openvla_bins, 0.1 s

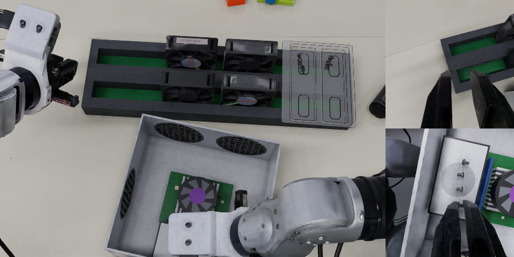R 19 156 639, -43 31 85, -1 -94 34, 6. L -172 -89 637, 26 -40 88, 94 32 -13, 17. Camera 721, 0 -34 -94

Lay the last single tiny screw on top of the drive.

128 129 130 128 128 128 0 128 128 128 128 128 128 55
